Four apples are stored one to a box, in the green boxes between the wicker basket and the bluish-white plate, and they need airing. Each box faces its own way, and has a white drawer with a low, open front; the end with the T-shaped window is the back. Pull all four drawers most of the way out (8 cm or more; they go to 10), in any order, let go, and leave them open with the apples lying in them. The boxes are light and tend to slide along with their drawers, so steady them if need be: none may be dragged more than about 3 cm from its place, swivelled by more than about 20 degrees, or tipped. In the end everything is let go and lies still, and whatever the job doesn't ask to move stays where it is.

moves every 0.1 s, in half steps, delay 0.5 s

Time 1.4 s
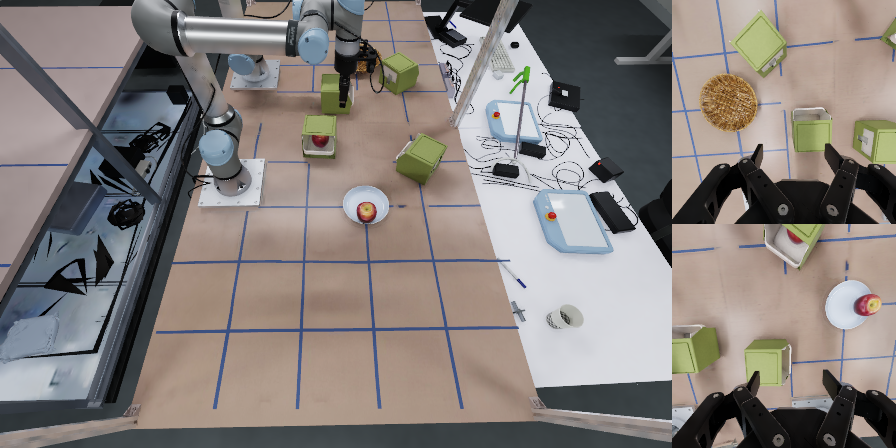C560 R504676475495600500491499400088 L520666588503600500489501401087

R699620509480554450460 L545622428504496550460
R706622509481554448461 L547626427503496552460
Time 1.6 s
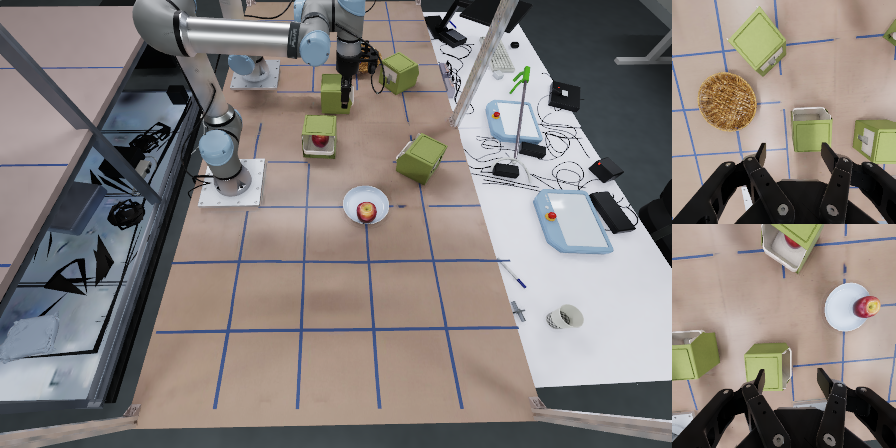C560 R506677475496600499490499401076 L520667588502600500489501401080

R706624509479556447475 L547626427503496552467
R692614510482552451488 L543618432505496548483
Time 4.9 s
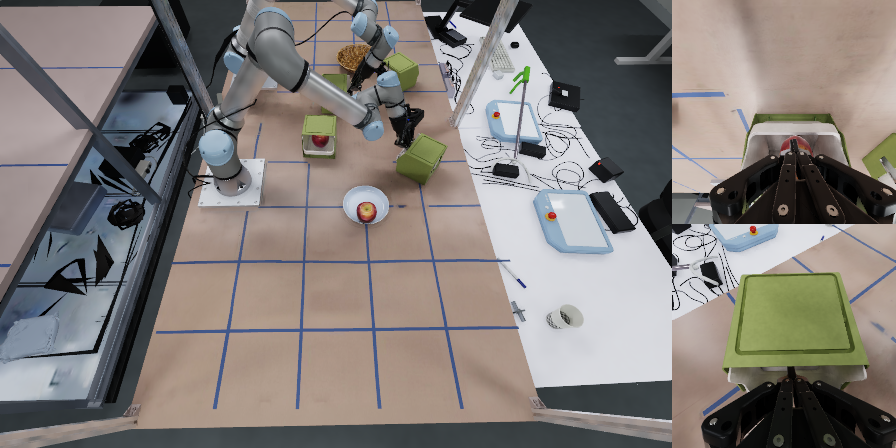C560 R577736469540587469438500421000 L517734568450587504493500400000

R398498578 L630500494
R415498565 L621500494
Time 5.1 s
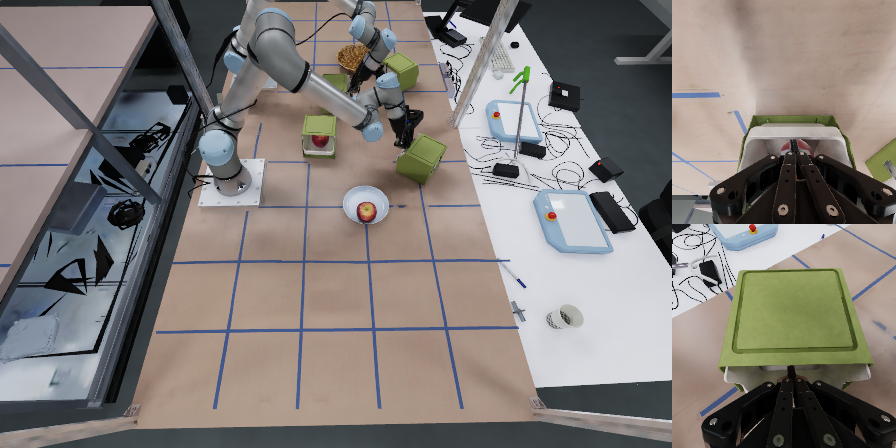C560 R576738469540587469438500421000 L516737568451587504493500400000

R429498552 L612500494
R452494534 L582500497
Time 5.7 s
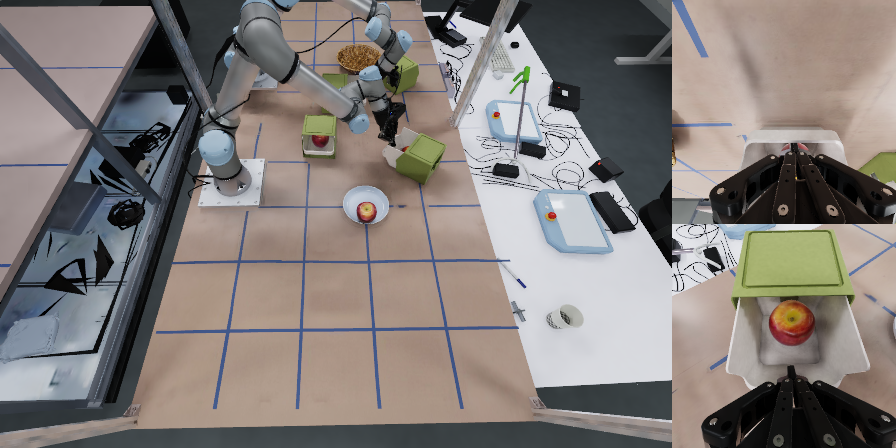C560 R562739481539587469438500421000 L532738566451587504493500400000

R496376500 L504410502
R477358492507506503500 L509378508499500497500
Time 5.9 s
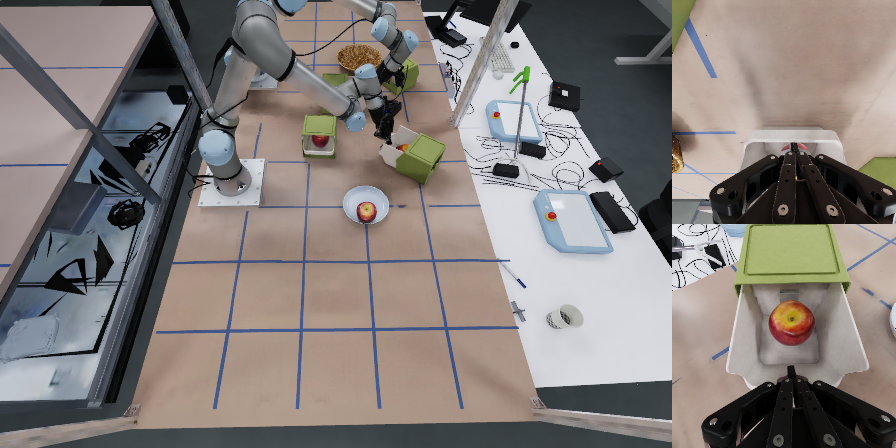C560 R558738484540587469438500421000 L539738566451587504493500400000

R457350488515512506500 L516354514500496496500
R419368475529526513500 L540354537500488491500
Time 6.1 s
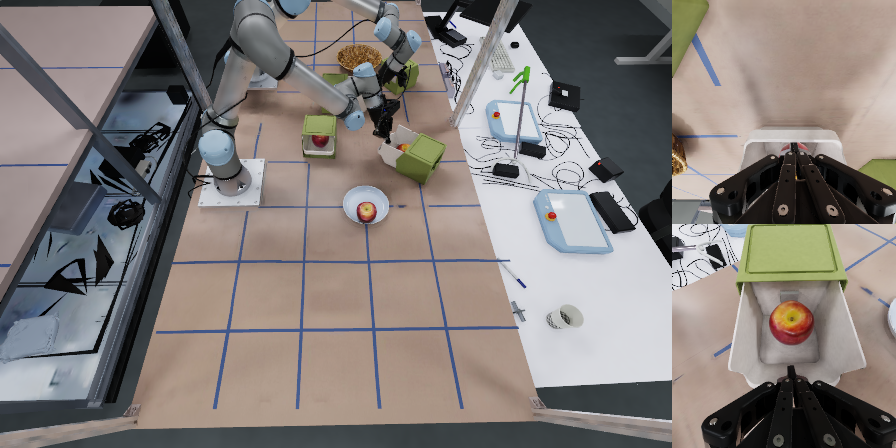C560 R557737485540587469438500421000 L541737565451587504493500400000

R386388465542538519500 L564360559499480487500
R349420456555550524500 L598388589499468478500
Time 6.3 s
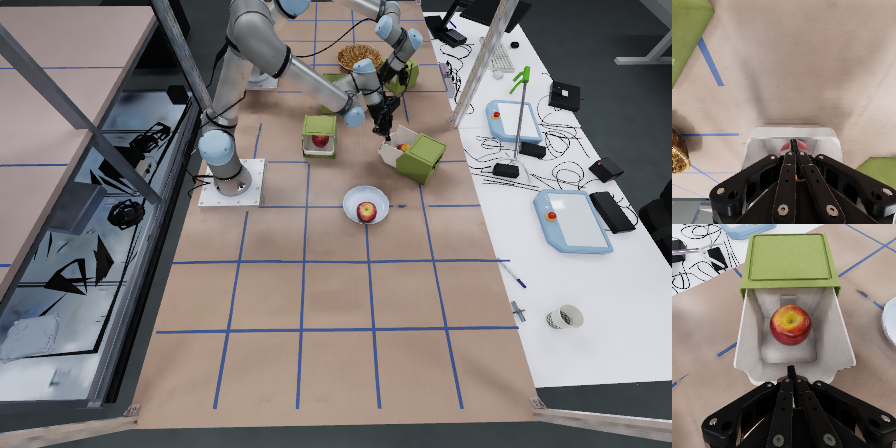C560 R556734485539587469438500421000 L542736565451587504493500400000

R322448448564558528500 L625416614499460473500
R304468444570566531500 L648440635499452467500
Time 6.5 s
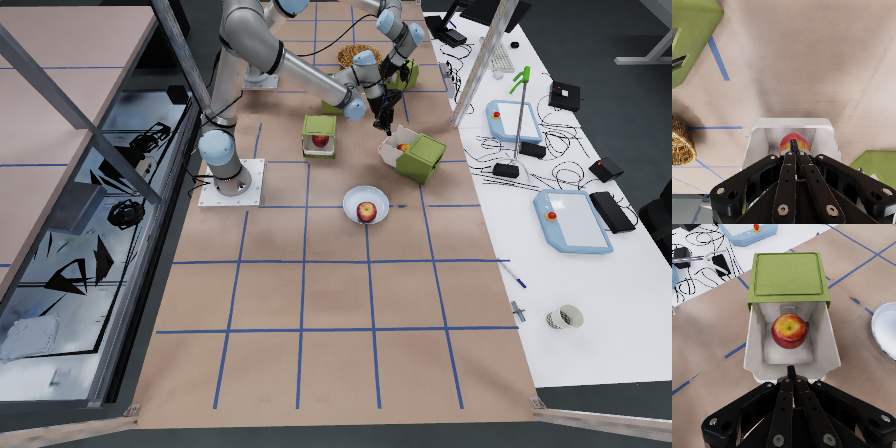C560 R556724485539587470438501422000 L542729566450587504494500400000

R294478442574570530500 L666458649498448464500
R287482443578572532500 L675472658497444462500
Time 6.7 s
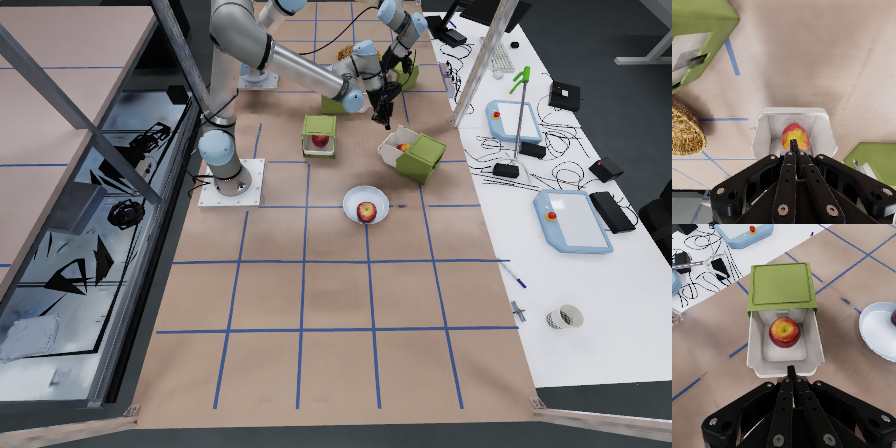C560 R552716484536589473435503424000 L544720567452587503495500400000

R285484443578572532500 L682482663497442462500
R286484445578572532500 L681484665497442462500
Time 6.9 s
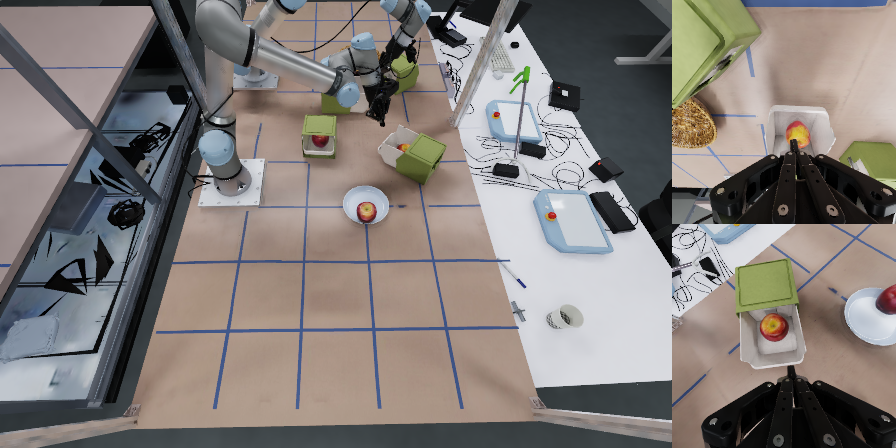C560 R546711483531592477430506429000 L548714570454589501499500400000

R290486447578572532500 L681484665499442462500
R307486452572566530500 L669486653498446464500
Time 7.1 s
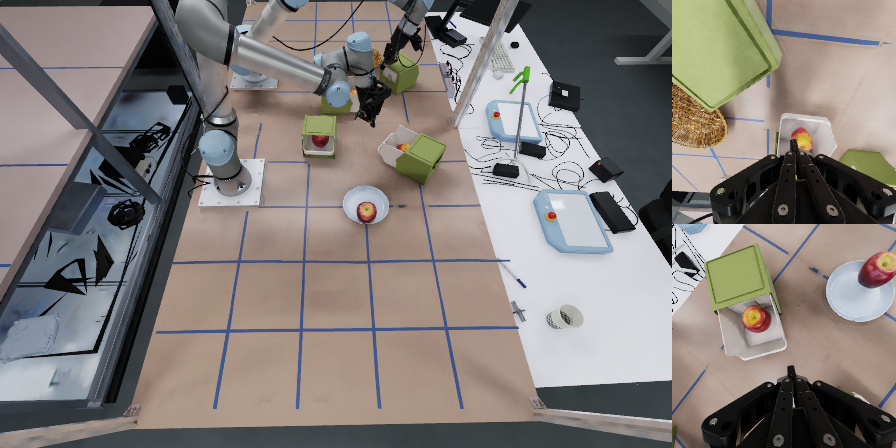C560 R532708478521597490419512443000 L558709579461592496510500401000

R322488457567562527500 L656486643498450469500
R360490467554550522500 L624490616499460473500
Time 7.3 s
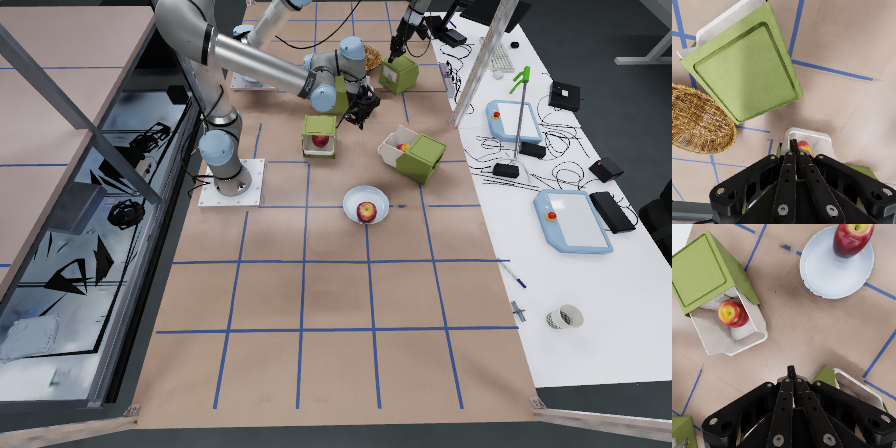C560 R520707475514599502410514458000 L568707588469595491522498402000

R390492476543540517500 L598492591498468479500
R429494486528526510500 L563494560499480487500
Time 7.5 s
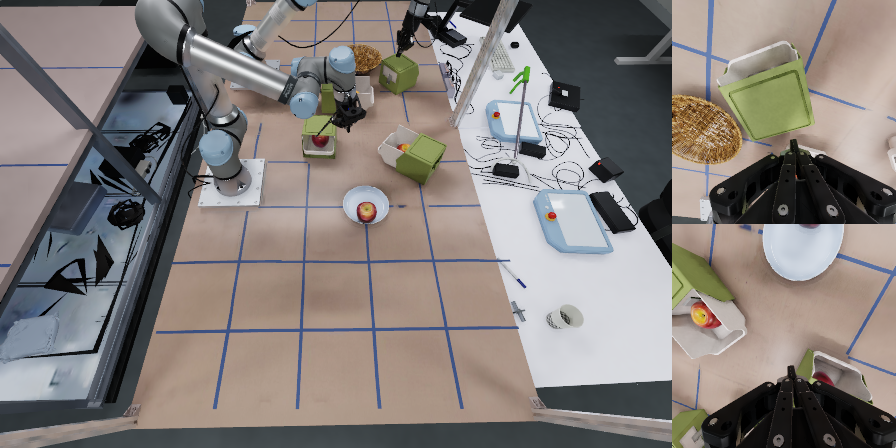C560 R507706471509598517404513474000 L579706598478597487533495406000

R458496492517516505500 L539496537500488491500
R477498497509508504500 L521498522500494496500
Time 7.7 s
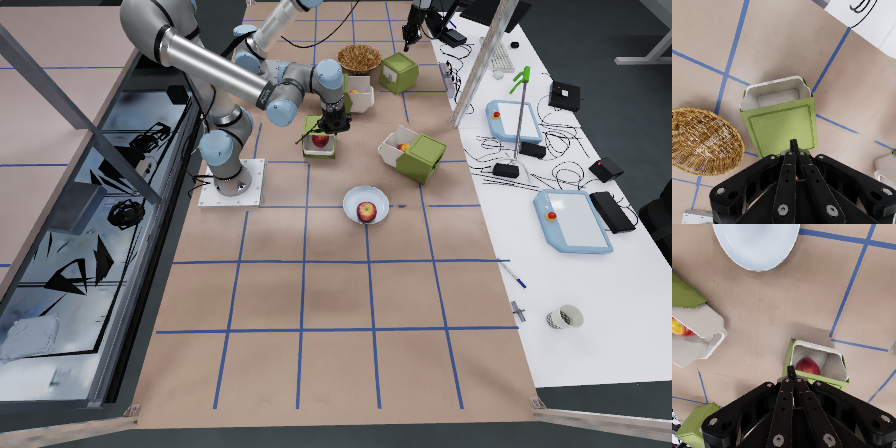C560 R494705467506595531401509490000 L590705607487598485543492410000

R489500500504504502500 L510500511
R494500499 L506500507
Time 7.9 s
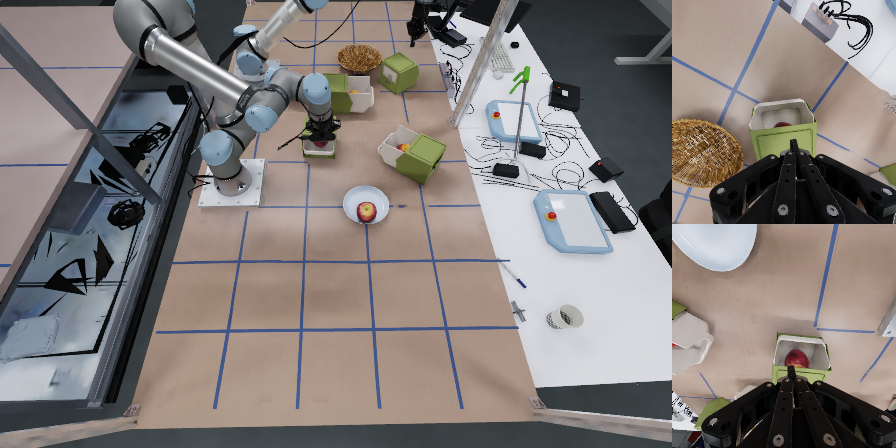C560 R485704465505591541400505502000 L598704614494599484551489415000

L502500505
hold
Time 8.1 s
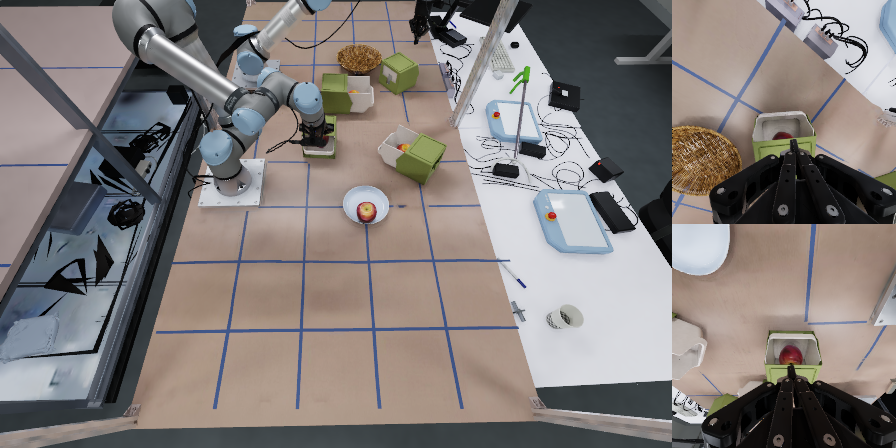C560 R480704464506588547400502509000 L602704619498599483555487417000

hold
hold
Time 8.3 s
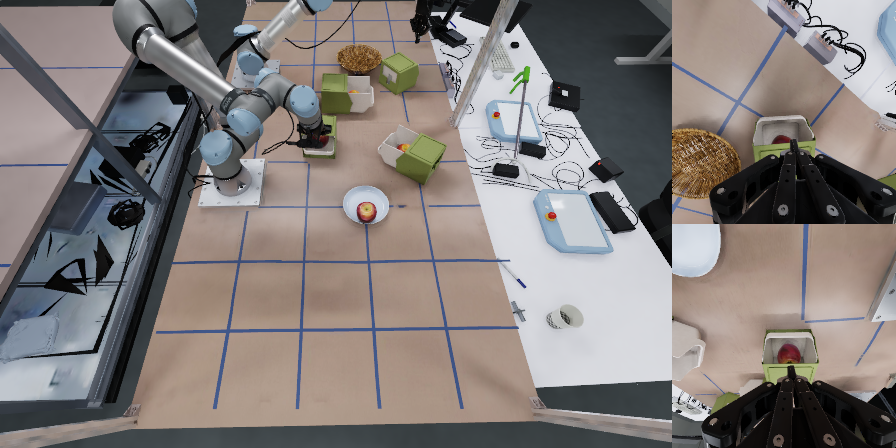C560 R479704464506587549401501510000 L604704620500599483556486418000

hold
hold
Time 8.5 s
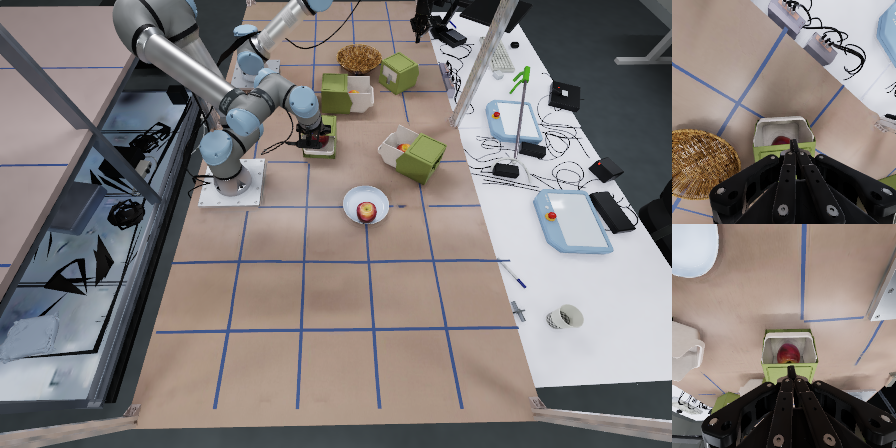C560 R478704464506587549401500511000 L604704620500599483556486418000

hold
hold
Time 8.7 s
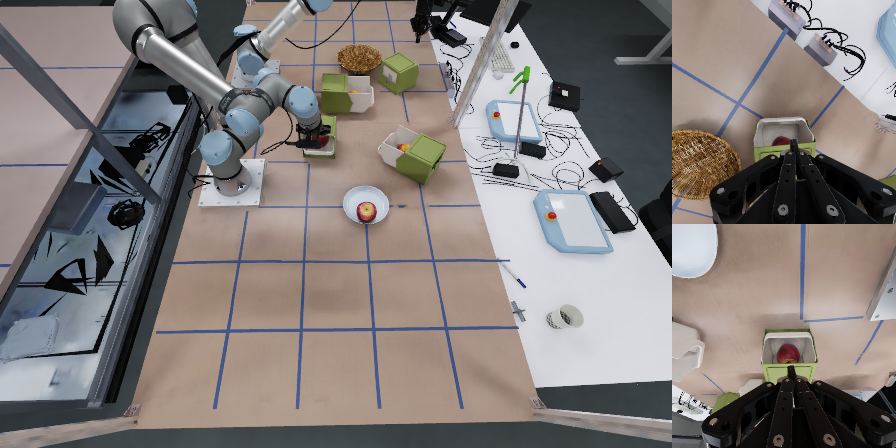C560 R478704464506587549401500511000 L604704621500599483556486418000

hold
hold
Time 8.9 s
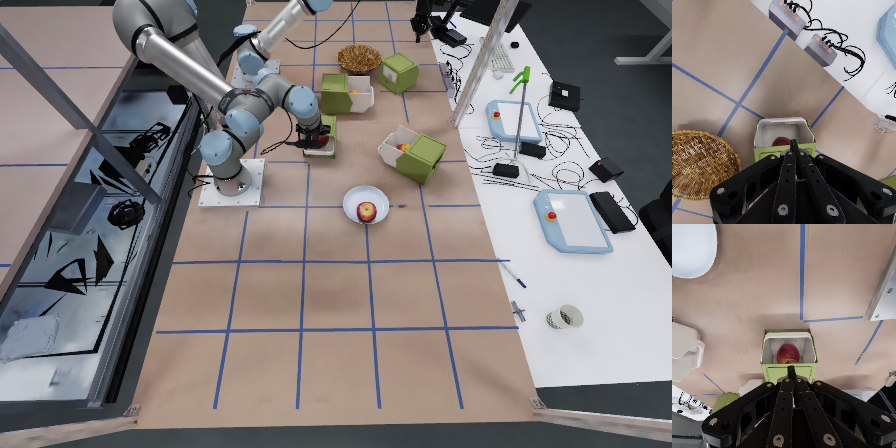C560 R478704464506587550401500511000 L604704621500599483556486418000

hold
R500512504 L499508497499500502500
R500522509 L496518494498502505500
R502552521 L491546490493504510500
R502578531 L487574485489506515500
R503606547 L483608479487508520500
R504628561502498501500 L480628476482508525500
R504640571 L481640474482506525500
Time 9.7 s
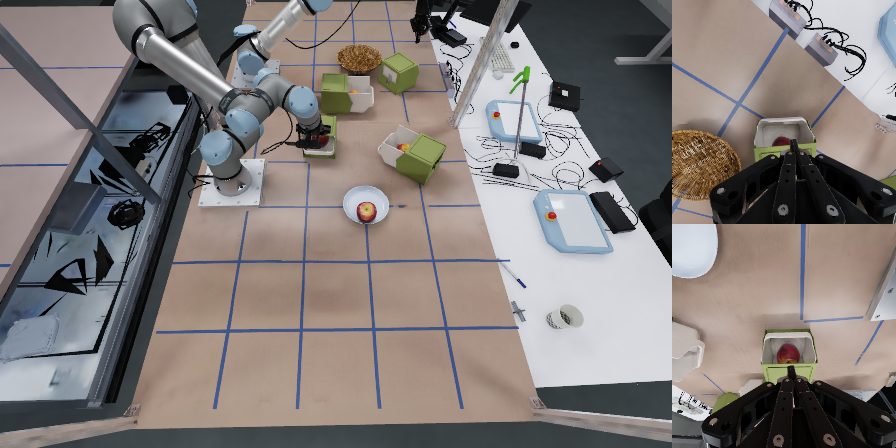C560 R478704464506587549401501511000 L604704621500599483556486418000

R505644579 L480646471482506527500
R504632576 L483634475486504522500
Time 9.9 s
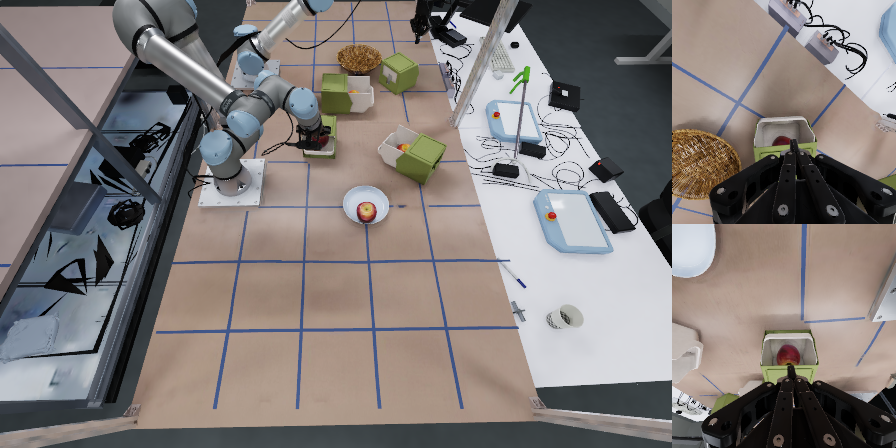C560 R478705464506587549401501511000 L604705620499599483556486418000

R503618569 L484620478489502519500
R501586548 L489590484493502512500
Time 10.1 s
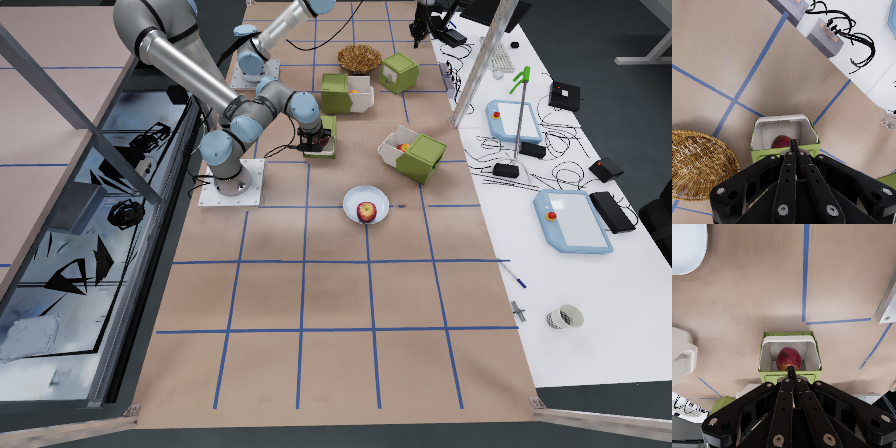C560 R479712467506587549401501511000 L603711619494598480555486418000

R500558530 L496564489497500507500
R495534496 L512540503501500498500
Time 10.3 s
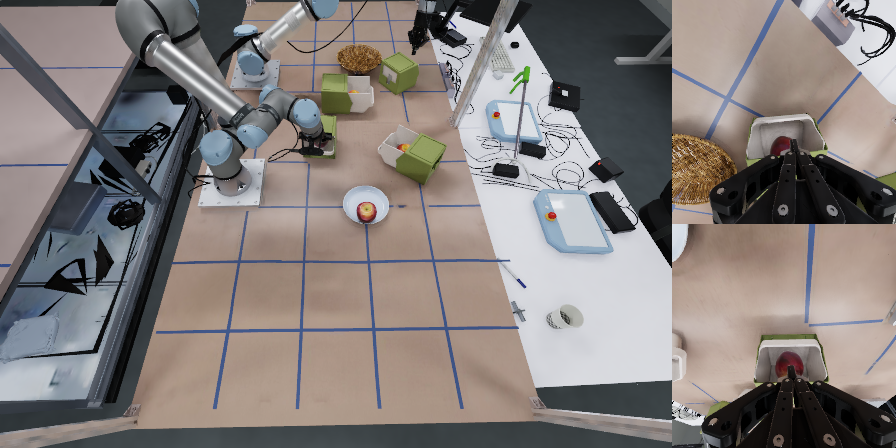C560 R479721471506587550401500511000 L602719617489596476554486417000

R495518467 L528526515507498490500
R491510431 L550518531513498481500
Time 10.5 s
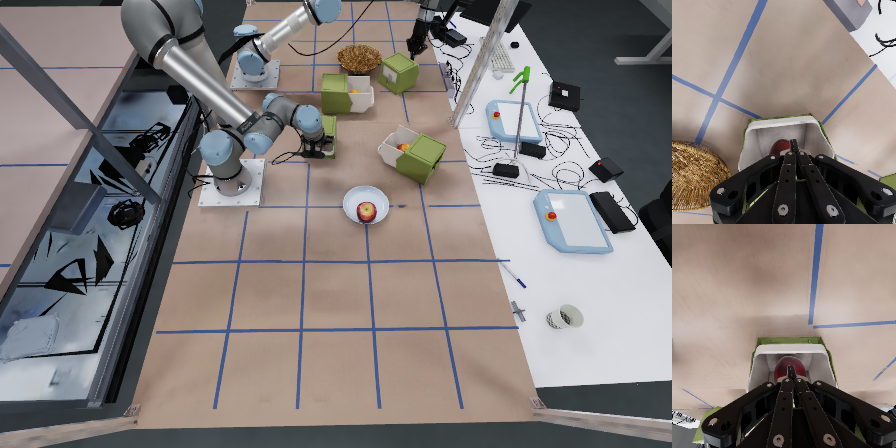C560 R480729475505587550401500510000 L601728616484595473554486417000

R488506403 L568514543518496475500
R486502382 L583512554521494468500
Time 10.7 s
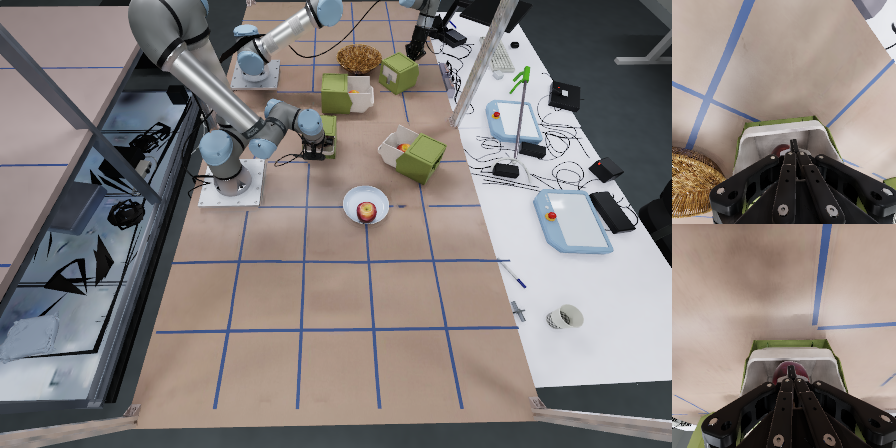C560 R480735479505587550401500510000 L600733615481594472554486417000

R484500373 L593510561524494465500
R486498378 L593512563524494465500
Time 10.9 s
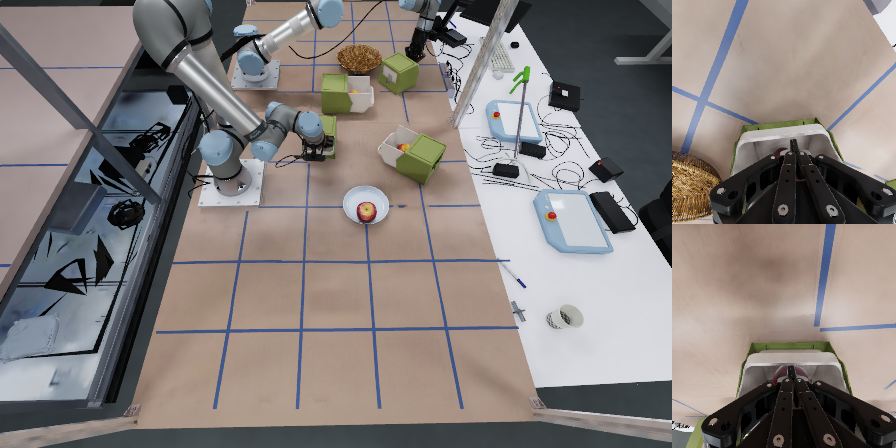C560 R480737480505587550401500510000 L600735615480594471554486417000

R488498388 L591510562523494467500
R491498417 L573510552518494473500
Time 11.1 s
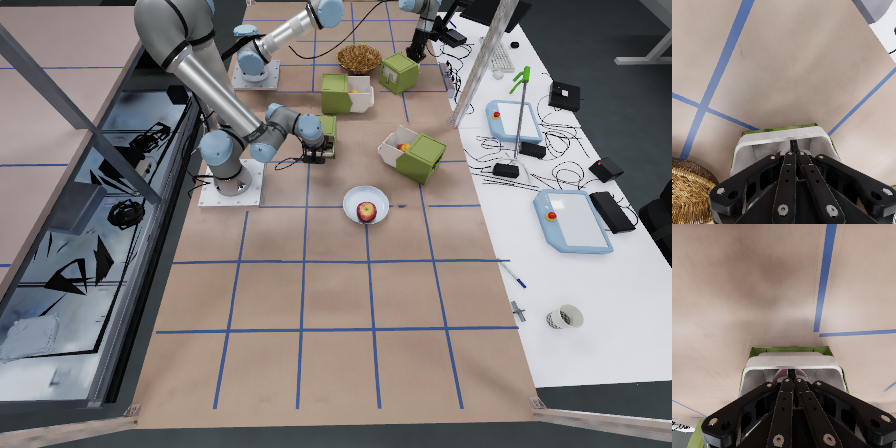C560 R479738476505586550401500510000 L603737616484595474554486417000

R493498442 L558508541514494478500
R496486465 L538504528509496484500
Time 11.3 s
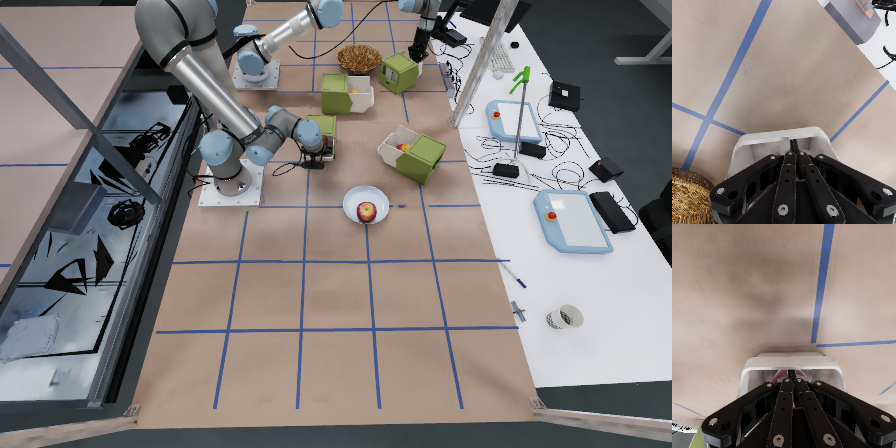C560 R479738471505586550401500510000 L606737618489597476554486417000

R498472479 L522498519506498492500
R499438488 L508476512505498493500
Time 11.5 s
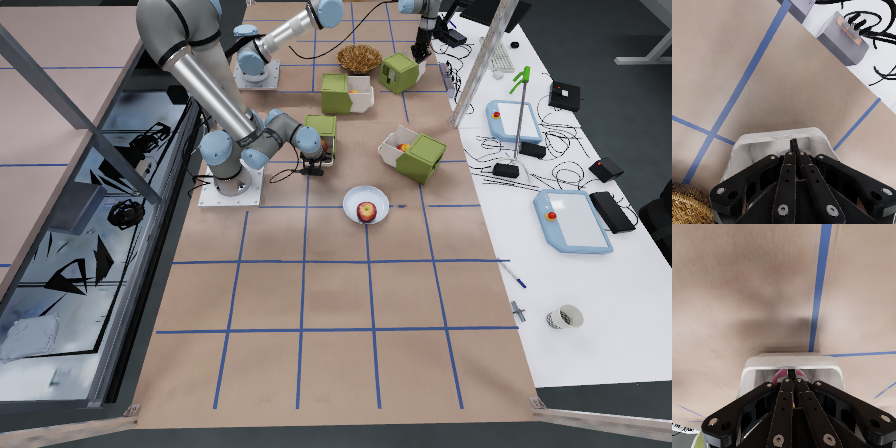C560 R478739462505586550401500510000 L613737623498598482554486417000

R501408494 L501448512505498493500
R501372498 L495408511507498490500
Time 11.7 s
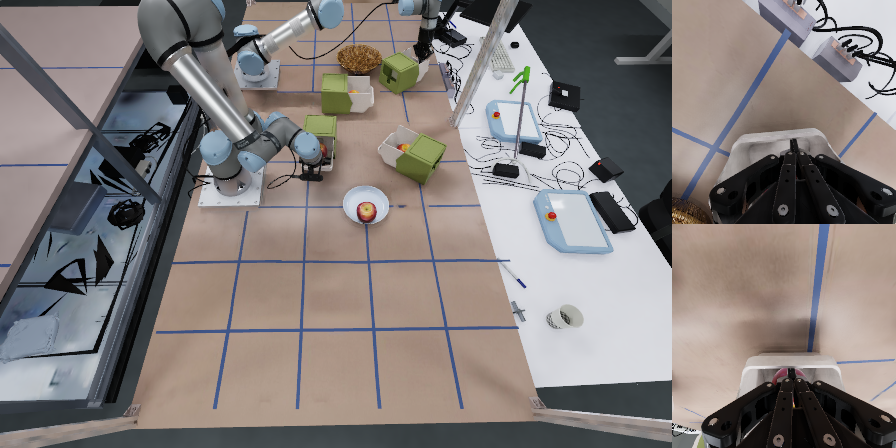C560 R477738456505586550401500510000 L618737626505599487554486417000

R499344502 L490374513508498486500
R499328506500500500540 L481342509508498486540
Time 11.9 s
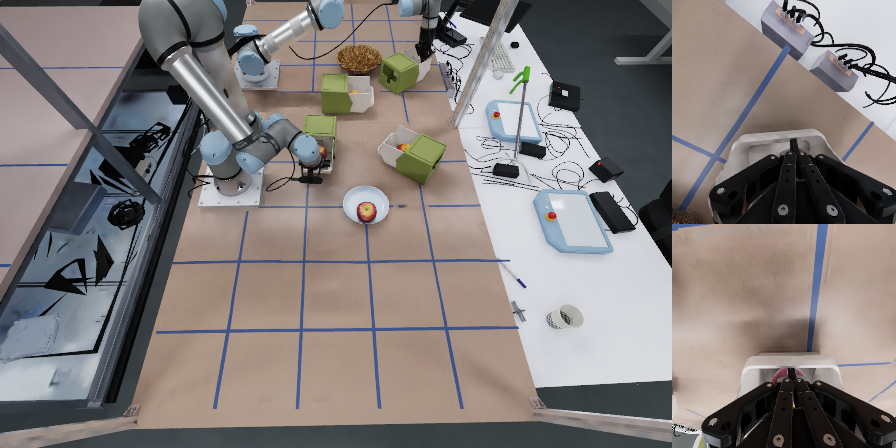C560 R477738454505586550401500510000 L621737628509599489554486417000

R499320513500500500540 L472320505511498485540
R499338517500500500540 L465318495507498488540
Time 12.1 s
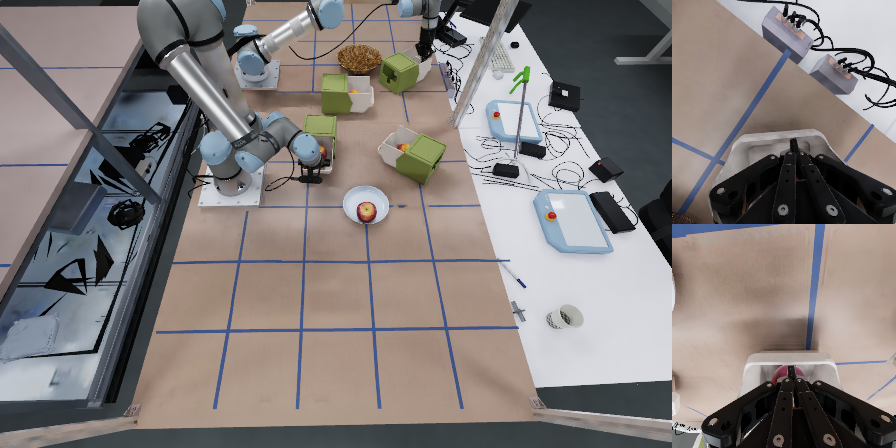C560 R477735453505586550401500510000 L622737628510599490554486417000

R500356520500500500540 L461324489507498490540
R500386520500502500540 L462354483505498493540
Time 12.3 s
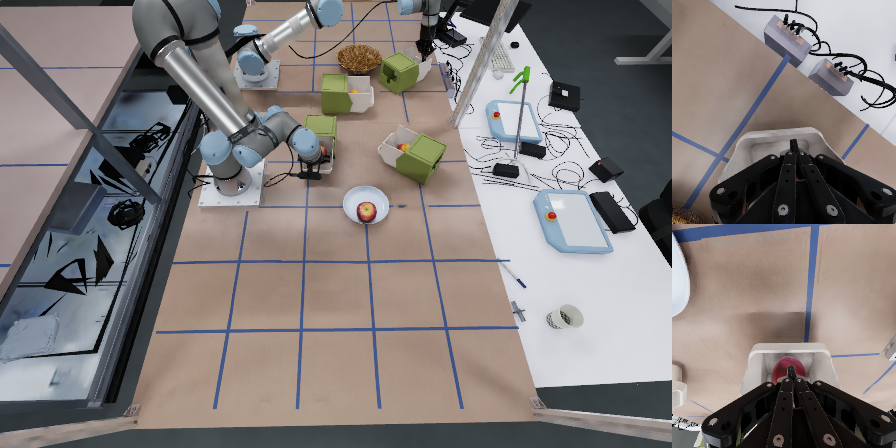C560 R477728453505586550401500510000 L621732629512599491554486417000

R501408518500502500540 L462382481503498497540
R500436515500502500540 L472420485501498498540
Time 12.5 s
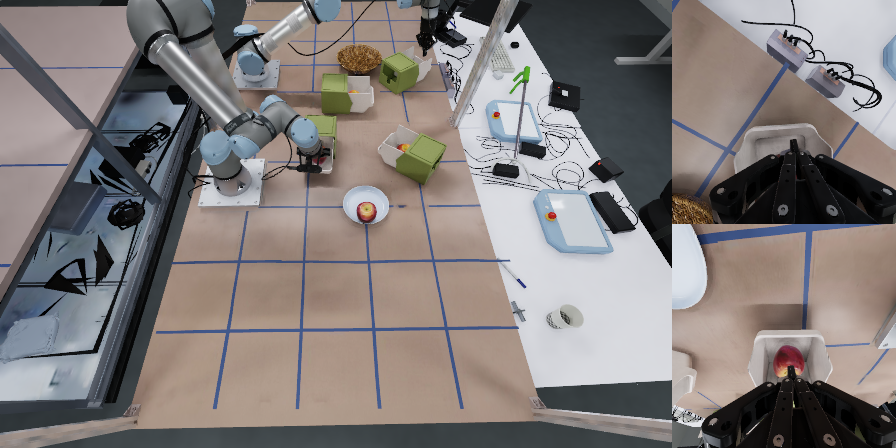C560 R477718453505586550400500510000 L620723630515599493554486417000

R500456511500500500540 L479448489501500498540
R499474506500500500539 L488470493500500500540
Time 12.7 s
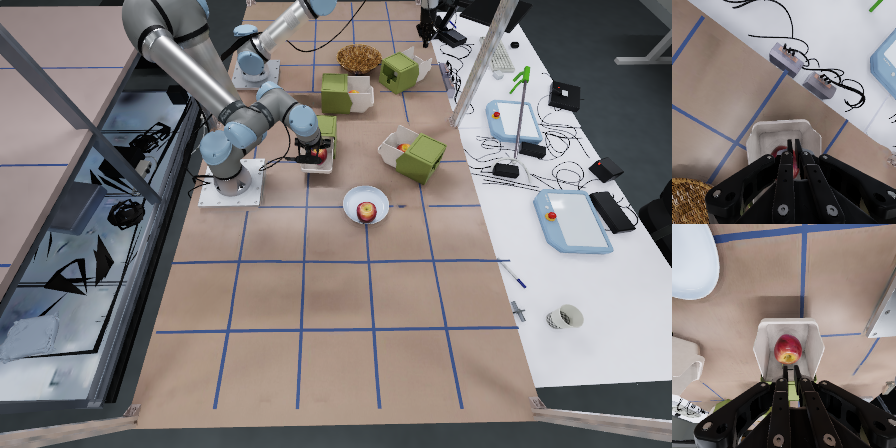C560 R477708454505586550400500510020 L619712630518598495554486417015

R500486504500500500525 L493484495500500500533
R499492502500500500512 L497492497500500500517
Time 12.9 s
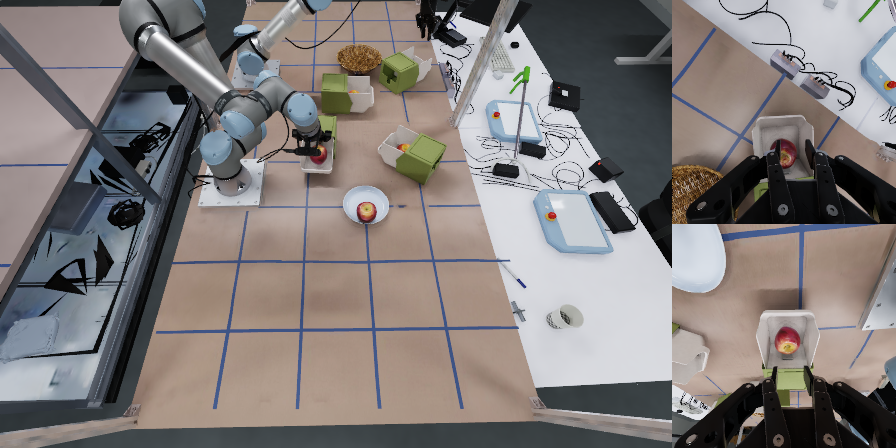C560 R477701455505586550400500510041 L616702629519598496554486417039

R499496502500500500508 L499496497500500500509
L500496500500500500507
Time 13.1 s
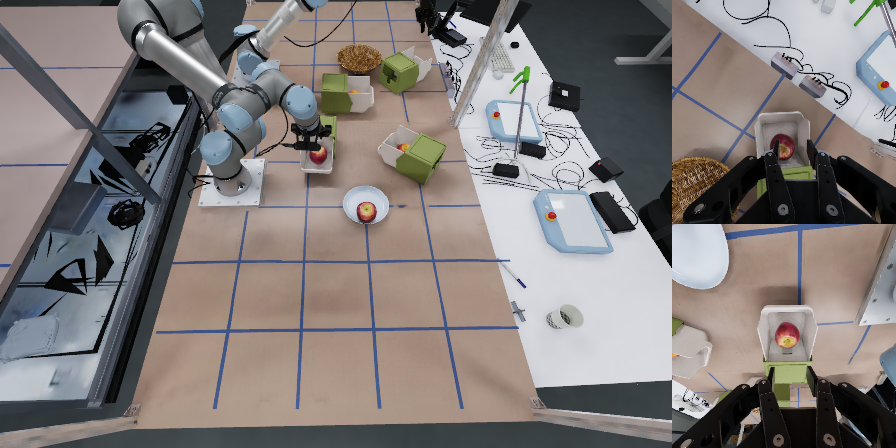C560 R477697456505586550401500510049 L615698628520598497554486417043

hold
hold
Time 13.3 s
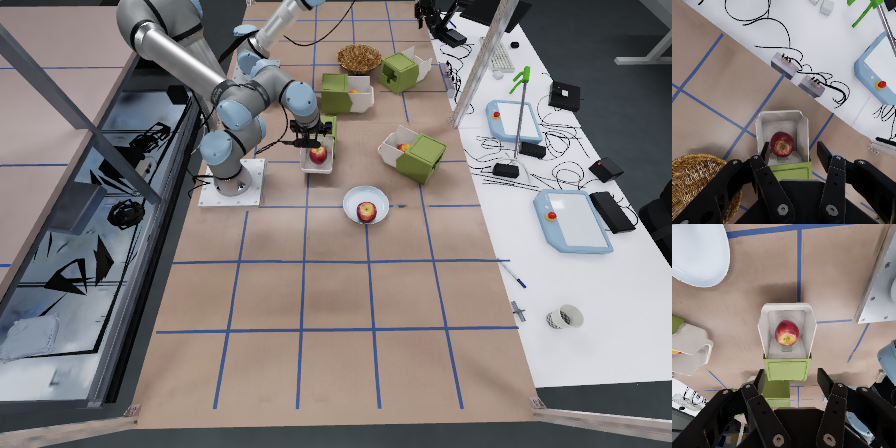C560 R477695456505587550401500510079 L614695627520598497554486417075

hold
hold
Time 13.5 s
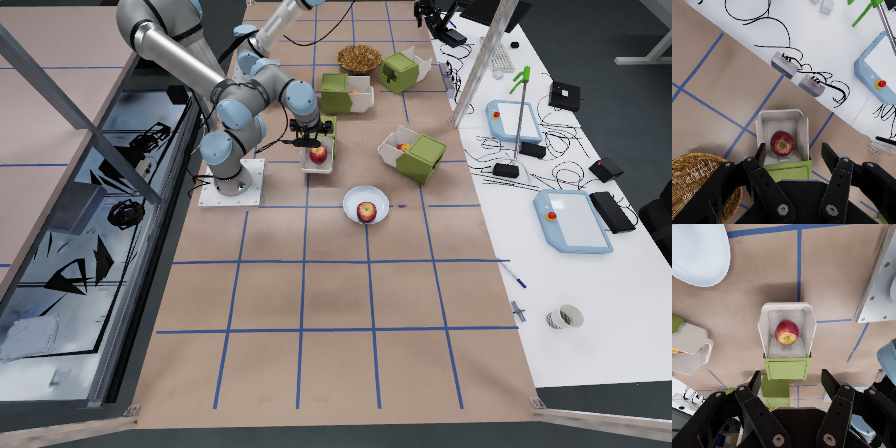C560 R477695456505587550401500510086 L613695627520598497554486417081

hold
hold
